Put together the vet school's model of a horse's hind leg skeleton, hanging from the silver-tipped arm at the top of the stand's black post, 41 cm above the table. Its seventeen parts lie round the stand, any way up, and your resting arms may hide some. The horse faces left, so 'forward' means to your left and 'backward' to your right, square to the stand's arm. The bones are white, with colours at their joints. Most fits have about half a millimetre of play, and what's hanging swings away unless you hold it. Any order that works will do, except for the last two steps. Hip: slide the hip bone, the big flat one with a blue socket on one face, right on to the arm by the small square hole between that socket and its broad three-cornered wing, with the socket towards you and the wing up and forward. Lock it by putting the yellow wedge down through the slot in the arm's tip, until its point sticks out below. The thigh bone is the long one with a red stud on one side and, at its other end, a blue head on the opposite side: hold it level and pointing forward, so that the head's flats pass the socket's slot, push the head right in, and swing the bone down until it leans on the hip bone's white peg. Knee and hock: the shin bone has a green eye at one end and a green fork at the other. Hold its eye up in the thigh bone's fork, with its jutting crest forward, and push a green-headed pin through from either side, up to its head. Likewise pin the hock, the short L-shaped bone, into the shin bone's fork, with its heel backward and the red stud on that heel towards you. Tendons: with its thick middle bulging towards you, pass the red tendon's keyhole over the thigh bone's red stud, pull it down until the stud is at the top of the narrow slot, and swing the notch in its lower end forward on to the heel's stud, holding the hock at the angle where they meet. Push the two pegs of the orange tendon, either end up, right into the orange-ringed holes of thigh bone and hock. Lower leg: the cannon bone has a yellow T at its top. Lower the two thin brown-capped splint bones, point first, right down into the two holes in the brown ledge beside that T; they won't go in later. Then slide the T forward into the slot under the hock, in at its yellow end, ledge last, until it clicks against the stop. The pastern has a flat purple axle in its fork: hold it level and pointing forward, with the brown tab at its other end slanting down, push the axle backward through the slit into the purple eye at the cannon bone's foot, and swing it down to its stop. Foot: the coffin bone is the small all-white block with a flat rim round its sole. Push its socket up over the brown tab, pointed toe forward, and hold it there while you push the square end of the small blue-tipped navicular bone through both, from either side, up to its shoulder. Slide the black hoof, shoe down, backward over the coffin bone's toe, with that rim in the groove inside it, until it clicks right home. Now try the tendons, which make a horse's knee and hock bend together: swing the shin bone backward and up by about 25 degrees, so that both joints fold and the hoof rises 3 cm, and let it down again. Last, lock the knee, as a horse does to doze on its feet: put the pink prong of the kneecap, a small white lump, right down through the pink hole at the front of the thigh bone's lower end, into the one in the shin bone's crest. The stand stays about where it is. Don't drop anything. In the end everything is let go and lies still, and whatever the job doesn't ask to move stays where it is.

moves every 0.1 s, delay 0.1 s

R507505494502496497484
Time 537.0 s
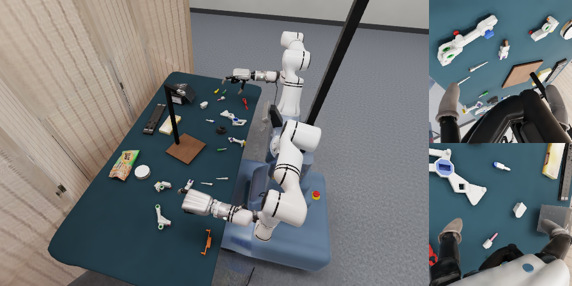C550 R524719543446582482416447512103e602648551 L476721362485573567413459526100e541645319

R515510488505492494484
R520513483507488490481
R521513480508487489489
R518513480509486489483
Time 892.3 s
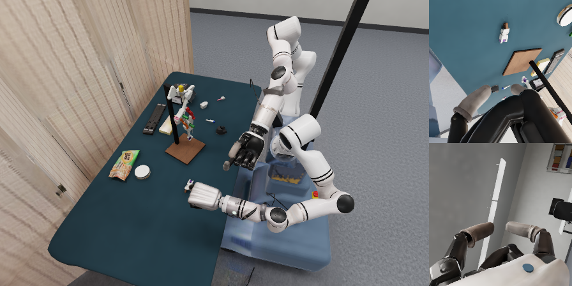C550 R507632346447455428467589468016e556597457 L483706360485573567413459526025e598678338

R481519515501509495500
R477525518502510494500
R485517511502506496500
R485517514501507496496
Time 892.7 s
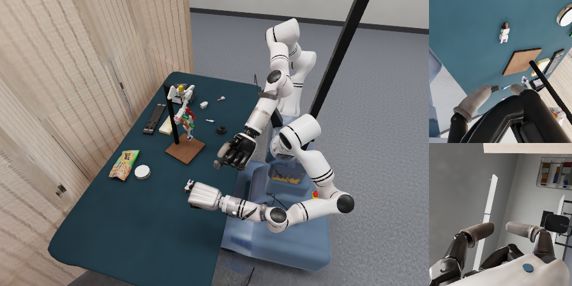C550 R500639352437460434470592473016e555599456 L483706360485573567413459526025e598678338

R483520518501509495500
R480524521502510495500
R486516514501508496500
R487516515501507497500
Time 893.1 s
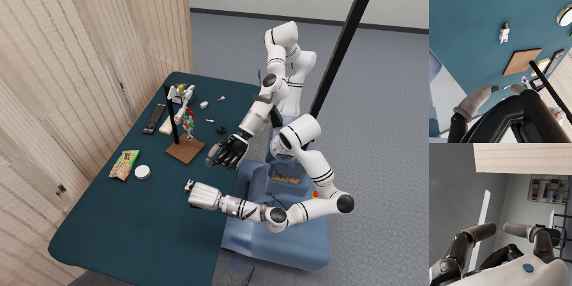C550 R493647359427465442473594478010e554600456 L483706360485573567413459526025e598678338

R485520518501509495500
R482524522502510495500
R487517516501507496500
R488517517502507497500
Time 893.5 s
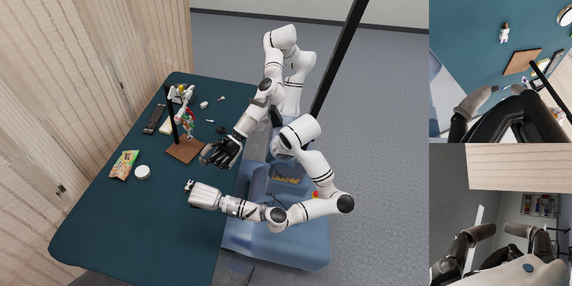C550 R487654366418470451476595482010e553602455 L483706360485573567413459526025e598678338

R487520521501510496500
R485524525502511495500
R490517517501507497500
R490517518501508497500
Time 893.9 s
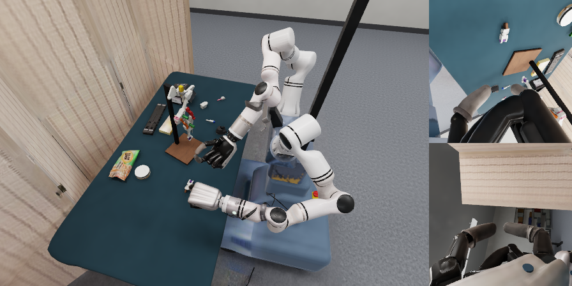C550 R481661374411475461479597486010e552604454 L483706360485573567413459526025e598678338

R489520522501509497500
R487523527501511496500
R491516519501507497500
R492516518501507497500
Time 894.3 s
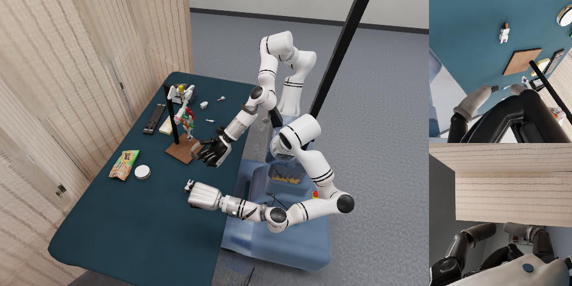C550 R477669382406480472482598489010e551606453 L483706360485573567413459526025e598678338

R491520523501510497500
R490525529502511496500
R494517520501507497500
R494515521501508497500
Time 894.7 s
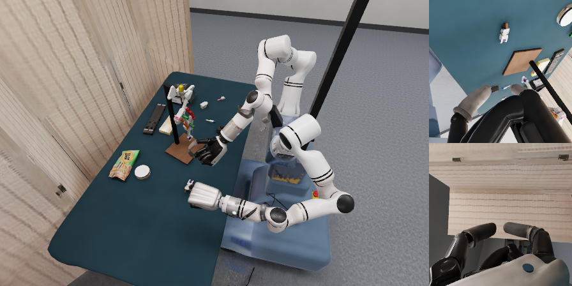C550 R473676391403484484485599492010e549609452 L483706360485573567413459526025e598678338

R495519525501510497500
R494524530501512497500
R496516520501507498500
R497515520502507497500
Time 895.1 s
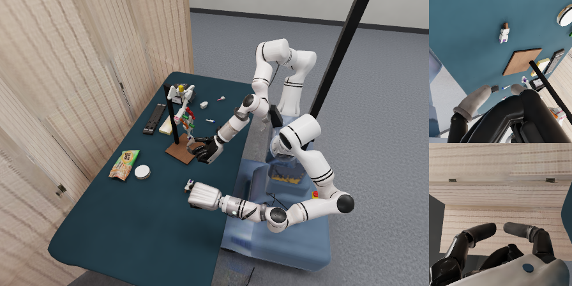C550 R471683400401488497488599495010e548611452 L483706360485573567413459526025e598678338

R497519526501510497500
R496524531501512497500
R498516521502508498500
R500515521501508498500
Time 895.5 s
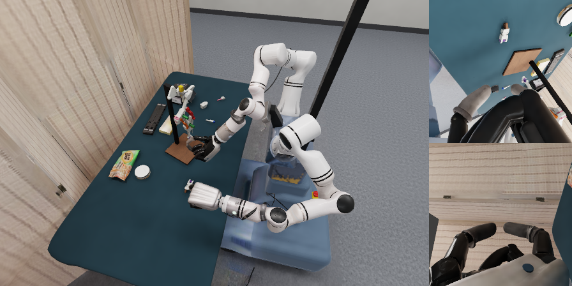C550 R469690410401491510491600497010e547614451 L483706360485573567413459526025e598678338

R501518526501510498500
R501522532502512497500
R501515522501508498500
R502514522501508498493
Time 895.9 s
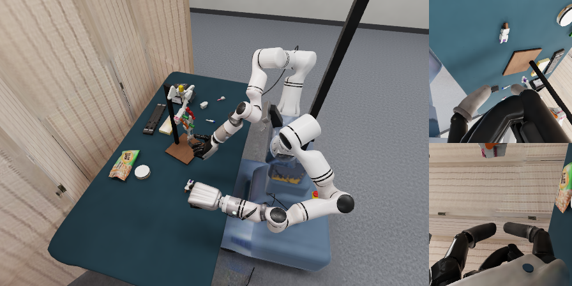C550 R469697420403494523493600500010e545617450 L483706360485573567413459526025e598678338

R503518527502510498493
R503522532502512497500
R503515522501508498500
R505513522501509499500
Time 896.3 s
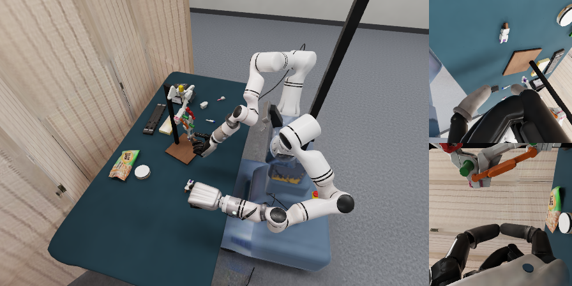C550 R470704430407496536496600502000e544621450 L483706360485573567413459526025e598678338

R508516526502511499500
R511520532503512498500
R507513521502508498500
R507512521502508498500
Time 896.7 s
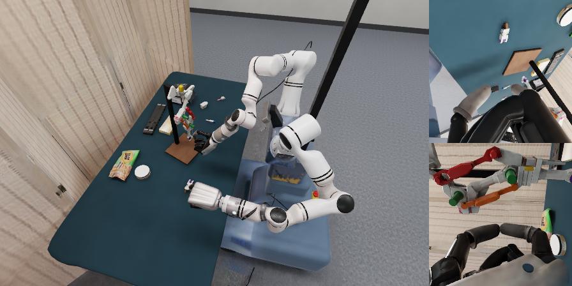C550 R473710440413496549498600504000e543625449 L483706360485573567413459526025e598678338

R508514523501510499500
R508514522502509499500
R497506515501504499500
R489501512
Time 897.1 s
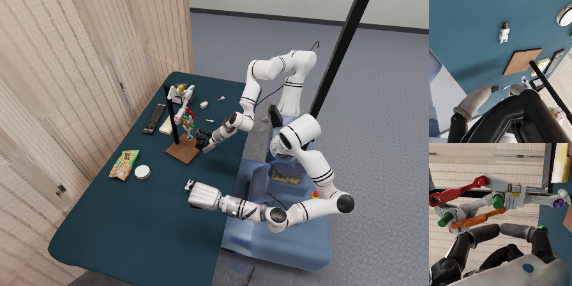C550 R475714447418496558500600506000e542628449 L483706360485573567413459526025e598678338

R491499508
R492499505
R491499505
R491499507
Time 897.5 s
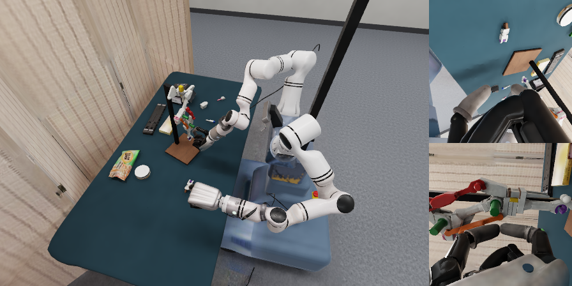C550 R471715451419497558500600506000e540629452 L483706360485573567413459526025e598678338

R494498505
R495498503
R495498502
R495499503
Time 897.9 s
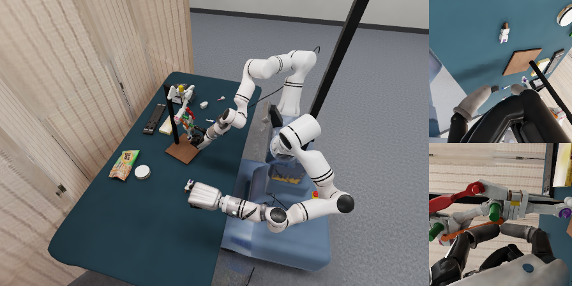C550 R469714453419497558500600506000e539629453 L483706360485573567413459526025e598678338

R495499503
R495499503
R495499503
R497499502
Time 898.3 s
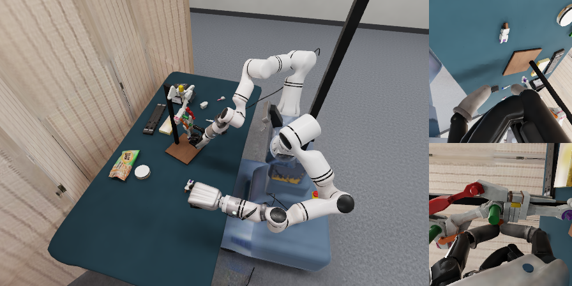C550 R467714454419497559500600506000e538630454 L483706360485573567413459526025e598678338

R498499501
hold
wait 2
R498499501
R496499503
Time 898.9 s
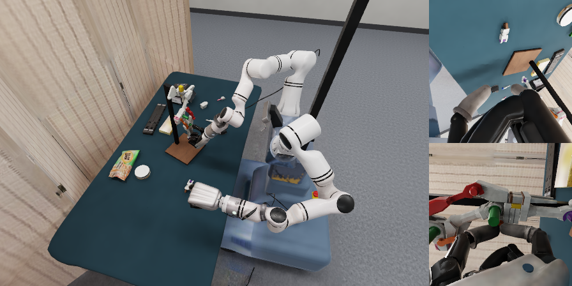C550 R466714454419497558500600506000e538630455 L483706360485573567413459526025e598678338

R495499503
R495499503
R496499503
R496500504
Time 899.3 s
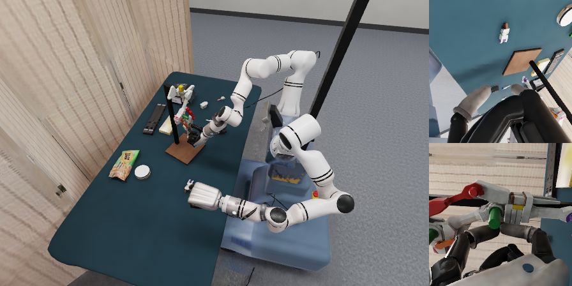C550 R465714455419497558500600506000e537630455 L483706360485573567413459526025e598678338

R500499500
R505499496
R509499493
R510500492
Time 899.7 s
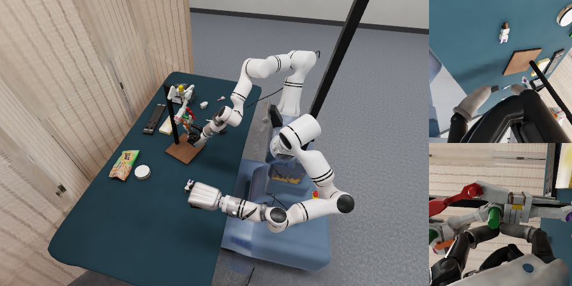C550 R465714455419497559500600506000e537630455 L483706360485573567413459526025e598678338

R511500490
R512500490
R513501491
R508501494
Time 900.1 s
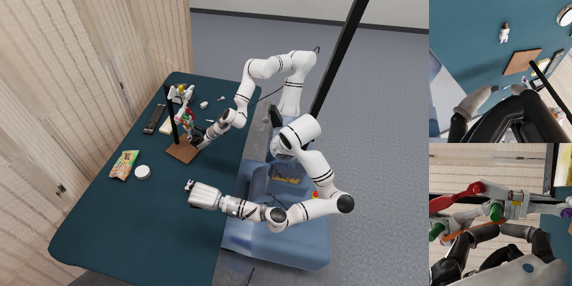C550 R469714452419496559500600506000e539629453 L483706360485573567413459526025e598678338

R507501495
R507501495
R508501494
R508501495
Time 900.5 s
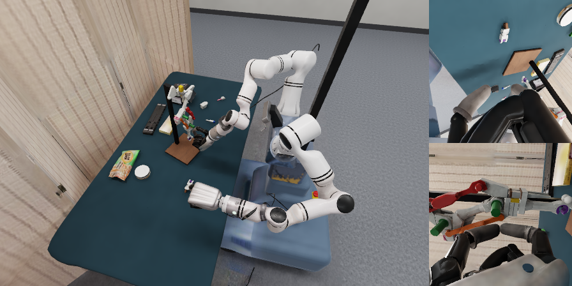C550 R472714450419496559500600506000e540628451 L483706360485573567413459526025e598678338

R508501495
R507501495
R505501497
R503501499
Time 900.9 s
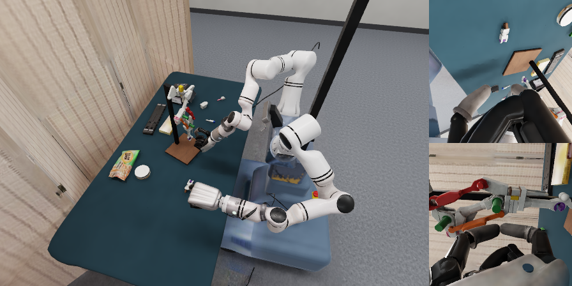C550 R474714449419496559500600506000e541628450 L483706360485573567413459526025e598678338

R502501499
R502500499
R502500499
hold
hold
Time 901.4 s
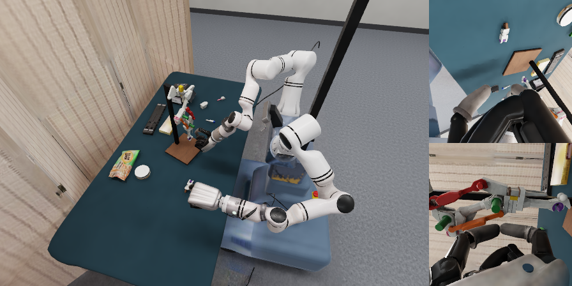C550 R474714449419496558500600506000e541628450 L483706360485573567413459526025e598678338

hold
R500500499
R500500498499499500500
R494500503
R487499508
R483498512
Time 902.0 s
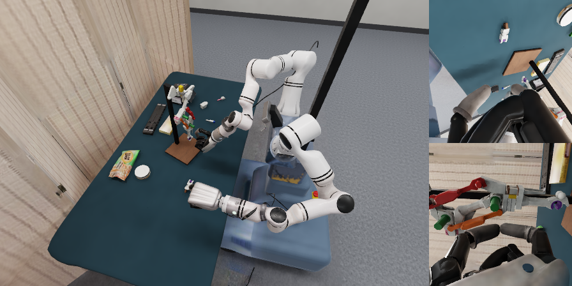C550 R474715449418497558501600506000e541628451 L483706360485573567413459526025e598678338

R483498512
R487498509
R492499507
R494500504
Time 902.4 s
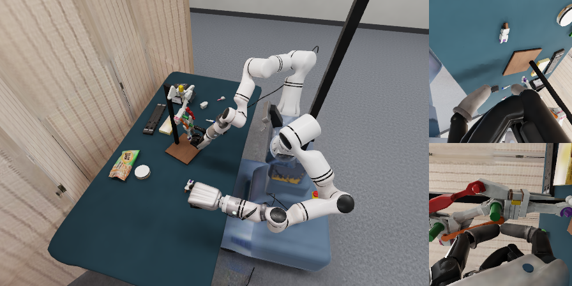C550 R468714453418497558500600505000e539628454 L483706360485573567413459526025e598678338

R493499505
R493499505
R494499505
R494499504
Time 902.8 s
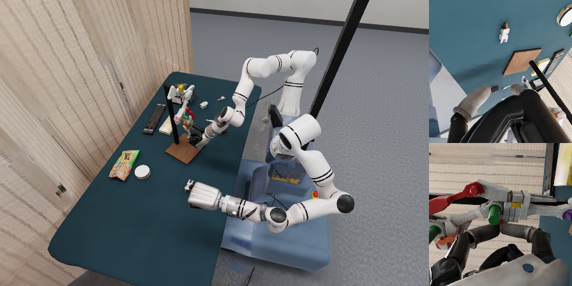C550 R467714454418497558501600505000e538629455 L483706360485573567413459526025e598678338

R493499504
R493499505
R494500505
R500500501
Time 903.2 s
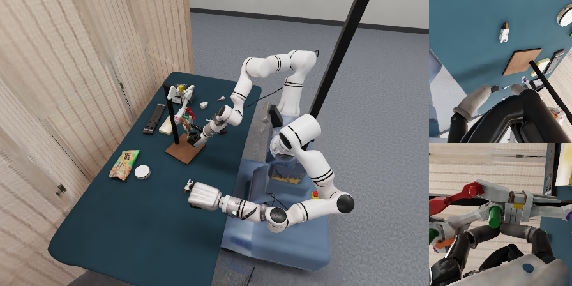C550 R465714455418497558500600505000e537629456 L483706360485573567413459526025e598678338

R505500497
R508500494
R507499493
R510499492
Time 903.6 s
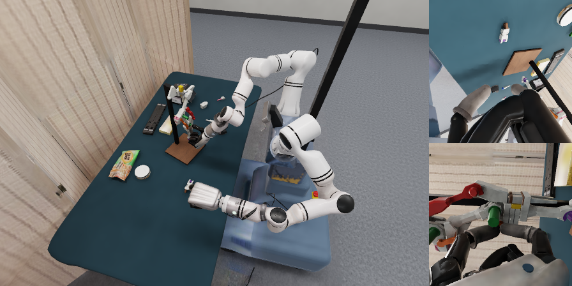C550 R467714454419497558500600505000e538629455 L483706360485573567413459526025e598678338

R512500491
R511501492
R506501496
R505501497
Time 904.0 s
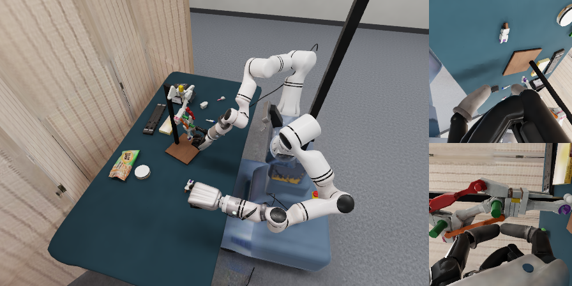C550 R471714451419497558500600505000e540628453 L483706360485573567413459526025e598678338

R506500496
R507501495
R506501496
R506501496
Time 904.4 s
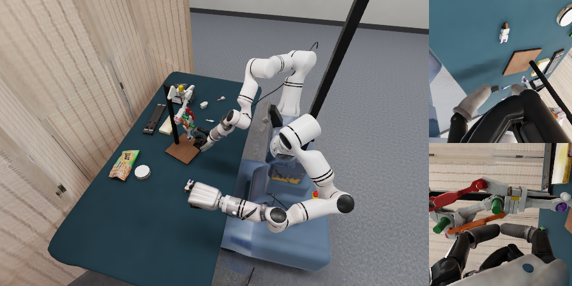C550 R473714449419497558500600505000e541627451 L483706360485573567413459526025e598678338

R506501496
R504501498
hold
hold
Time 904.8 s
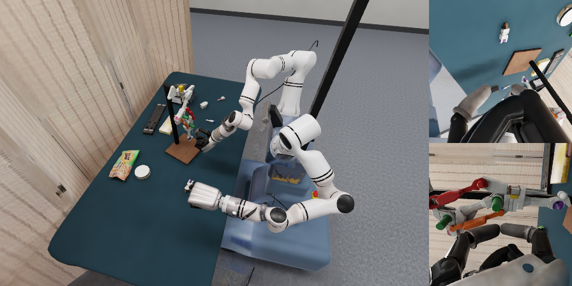C550 R474714448418497558500600505000e541627450 L483706360485573567413459526025e598678338

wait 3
R500500499
R494500504
R488500508
R484500512
R483498512
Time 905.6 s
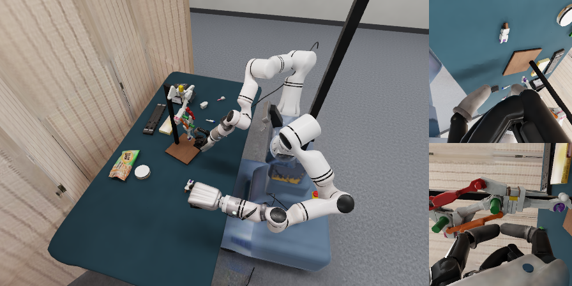C550 R473715449418497558501600506000e540628451 L483706360485573567413459526025e598678338

R487498509
R491499506
R494499504
R494499504
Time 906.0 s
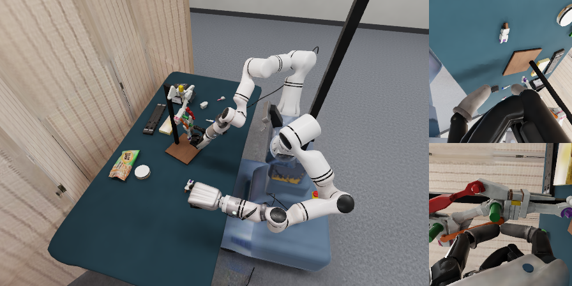C550 R468714453418497558500600506000e538629454 L483706360485573567413459526025e598678338

R494499504
R494499504
R494499504
R493499505
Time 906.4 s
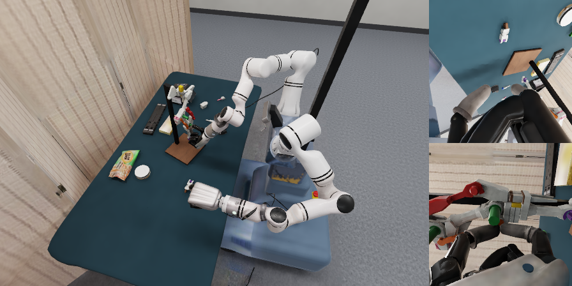C550 R466714454418497558501600506000e538629455 L483706360485573567413459526025e598678338

R493499505
R493499505
R499499500
R504499497
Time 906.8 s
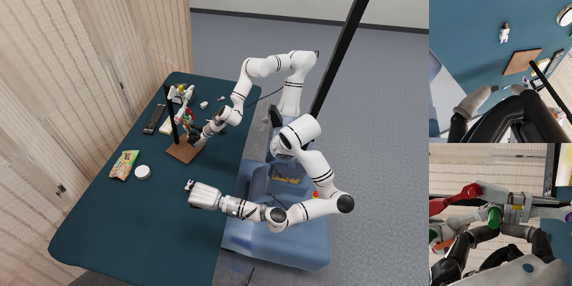C550 R465714455419497558501600505000e537629456 L483706360485573567413459526025e598678338

R507499494
R508499493
R510499491
R512500491
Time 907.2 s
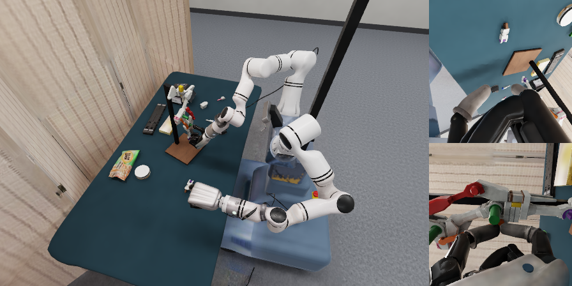C550 R468714453419497558500600505000e538629454 L483706360485573567413459526025e598678338

R511501492
R506501495
R505500496
R506500496
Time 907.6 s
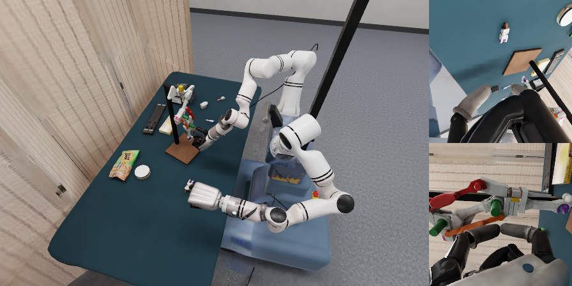C550 R471714451418497558500600505000e540628452 L483706360485573567413459526025e598678338

R507500495
R506500495
R506501496
R506501496
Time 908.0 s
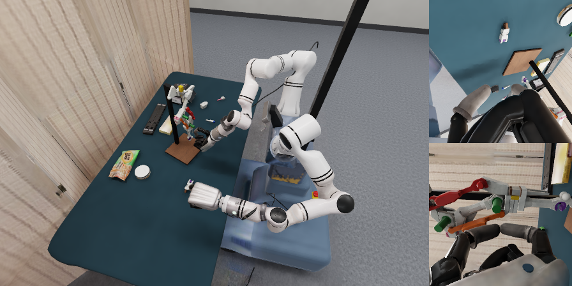C550 R473714449419497558500600505000e541627451 L483706360485573567413459526025e598678338

R504501498
R501501499
hold
hold
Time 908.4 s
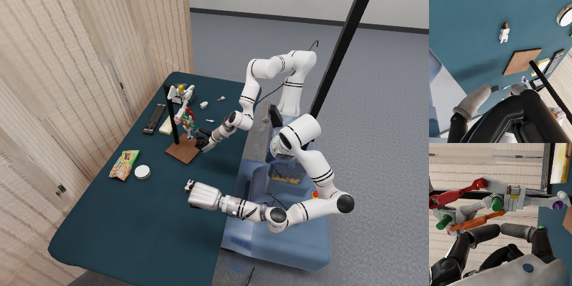C550 R474714448418497558500600505000e541627451 L483706360485573567413459526025e598678338

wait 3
R494500505
R488500509
R484499512
R482497512
R487498509
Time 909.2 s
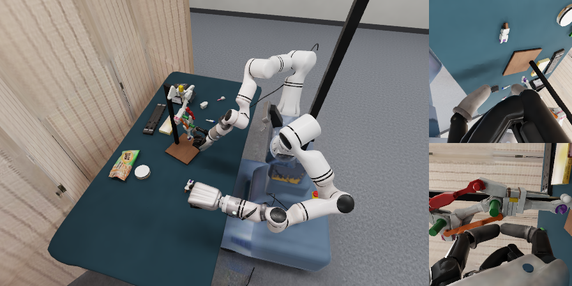C550 R470715451418497558501600506000e540628453 L483706360485573567413459526026e598678338

R492498506
R494499503
R493498503
R494498504
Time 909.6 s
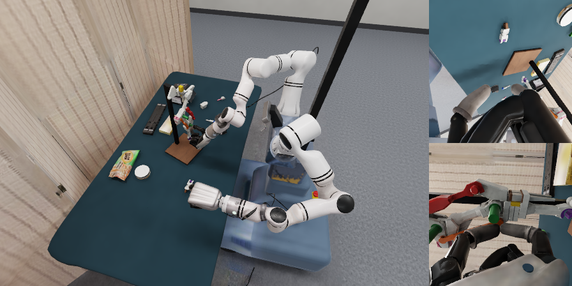C550 R467714453418497558501600506000e538629454 L483706360485573567413459526026e598678338

R495499504
R494499504
R494498504
R494499504
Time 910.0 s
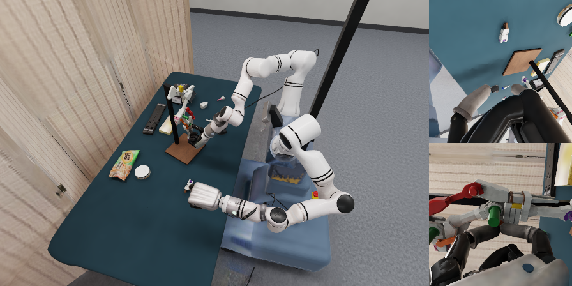C550 R466714454418497558501600506000e537629455 L483706360485573567413459526026e598678338

R494499504
R499499500
R505499496
R508499493
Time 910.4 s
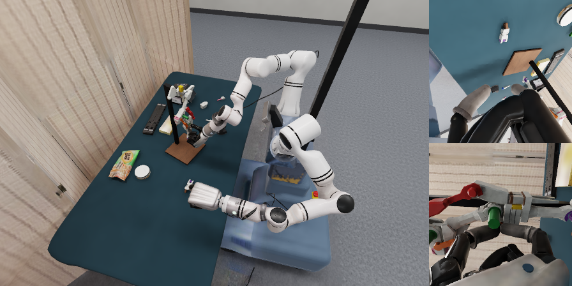C550 R465714455419497558500600505000e537629456 L483706360485573567413459526026e598678338

R508499493
R510499492
R512500491
R511500491
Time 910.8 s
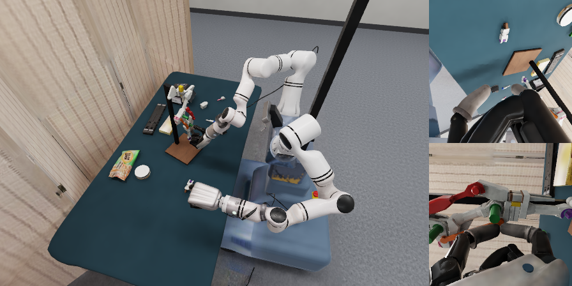C550 R469714453419497558500600505000e539628454 L483706360485573567413459526026e598678338

R507500494
R505500496
R506500496
R507500495
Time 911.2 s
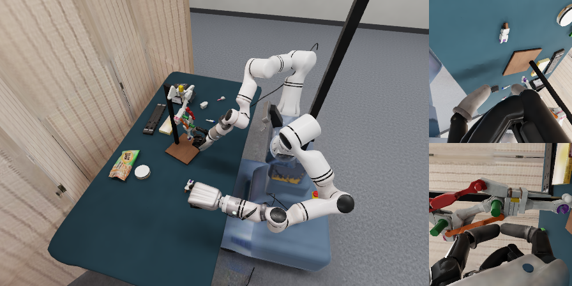C550 R471714450419497558500600505000e540628452 L483706360485573567413459526026e598678338

R507500495
R506500495
R506501495
R504500497
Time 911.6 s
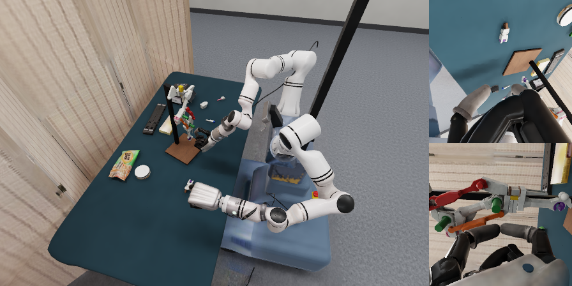C550 R474714449418497558500600506000e541627451 L483706360485573567413459526026e598678338

R502500499
hold
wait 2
R504502501496504499500 L491502511503502497500
R507506503492507498500 L482503523506504494500
